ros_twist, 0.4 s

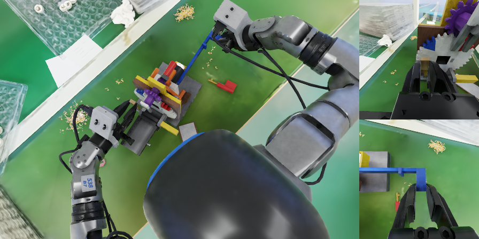R 256 -293 113, 57 13 -81, 23 -97 1, 16. L 285 -13 122, 22 -94 -27, -97 -25 6, 14. Camera 91 14 765, 14 -13 -98, -69 -72 0

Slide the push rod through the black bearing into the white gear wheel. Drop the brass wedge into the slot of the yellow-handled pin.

right_twist: {linear: {x: 0.000, y: 0.000, z: 0.000}, angular: {x: 0.00, y: 0.00, z: 0.00}}
right_gripper: {position: 0.000}
left_twist: {linear: {x: -0.002, y: 0.001, z: -0.011}, angular: {x: 0.00, y: 0.00, z: 0.00}}
left_gripper: {position: 0.000}
